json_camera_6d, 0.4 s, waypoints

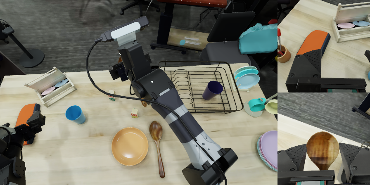R -50 -125 613, -28 -42 86, 90 -42 8, 69. L -455 99 585, -42 -48 77, 88 -41 22, 93. Camera 777, 0 -47 -88
{"right": {"position": [-0.050, -0.125, 0.613], "rotation": [-0.332, -0.801, -0.498, 0.902, -0.424, 0.081], "gripper": 0.069}, "left": {"position": [-0.455, 0.099, 0.585], "rotation": [-0.214, -0.772, -0.599, 0.884, -0.414, 0.218], "gripper": 0.093}}

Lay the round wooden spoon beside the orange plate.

{"right": {"position": [-0.114, 0.027, 0.613], "rotation": [-0.224, -0.953, -0.204, 0.968, -0.242, 0.066], "gripper": 0.063}, "left": {"position": [-0.455, 0.099, 0.585], "rotation": [-0.215, -0.772, -0.598, 0.884, -0.414, 0.217], "gripper": 0.093}}
